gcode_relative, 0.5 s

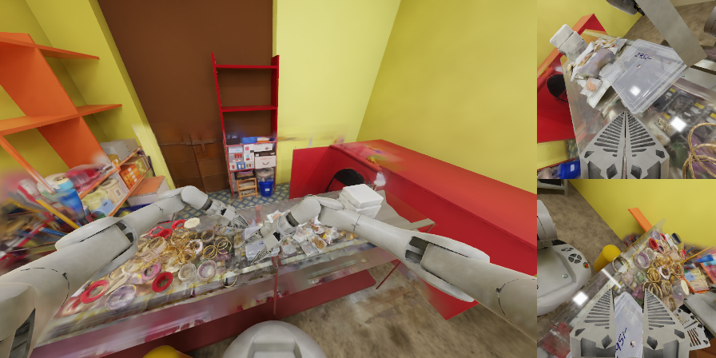R 415 109 63, -10 71 -70, 54 63 56, 68. L 574 136 30, 11 -64 -76, -79 41 -46, 0. Base. Camera 50 26 671, 84 0 -54, -1 -100 0

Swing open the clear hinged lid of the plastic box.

T1 G91 G1 X10.1 Y1.6 Z-1.8 A-0.3 B0.0 C-0.1 S68.3
T2 G91 G1 X-0.9 Y0.6 Z-0.3 A0.4 B-0.2 C-0.7 S0.0
